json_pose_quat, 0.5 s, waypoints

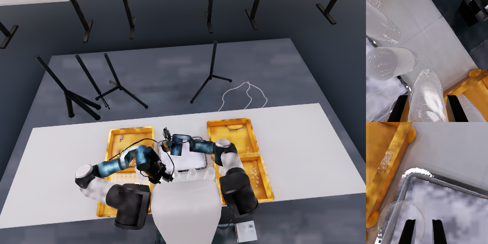R 415 87 120, 40 26 -88, 36 -93 -10, 20. L 172 134 214, -19 -28 -94, -82 57 0, 45. Camera -145 6 1334, 52 -2 -85, -9 -100 -2
{"right": {"position": [0.415, 0.087, 0.120], "rotation": [0.094, -0.955, -0.168, -0.225], "gripper": 0.020}, "left": {"position": [0.172, 0.134, 0.214], "rotation": [0.153, 0.457, -0.873, 0.079], "gripper": 0.045}}

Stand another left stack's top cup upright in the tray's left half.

{"right": {"position": [0.414, 0.085, 0.209], "rotation": [0.136, -0.953, -0.154, -0.222]}, "left": {"position": [0.180, 0.134, 0.300], "rotation": [0.171, 0.518, -0.837, 0.053], "gripper": 0.044}}
